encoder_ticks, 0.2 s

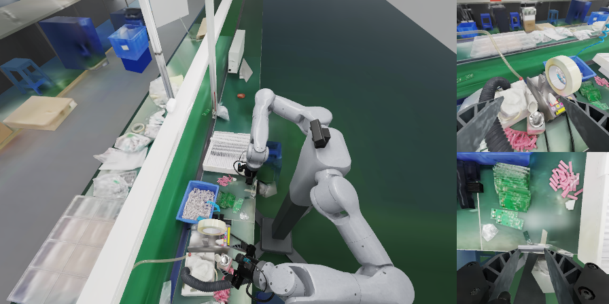R joints -1 -55 -15 -122 165 0 -73, 293 -22 139, 10 6 -99, -1 -100 -6, 31. L joints 153 -35 -160 -118 -57 42 -37, 354 406 289, 74 -30 -60, -36 -93 1, 78. Camera 331 566 1117, 8 -63 -77, -99 -12 0
2034,1420,1876,660,3927,2043,1213,31,3783,1648,229,703,1404,2526,1629,78

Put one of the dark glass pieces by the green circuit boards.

1993,1267,1873,749,3923,1984,1200,16,3783,1648,229,703,1404,2526,1629,78
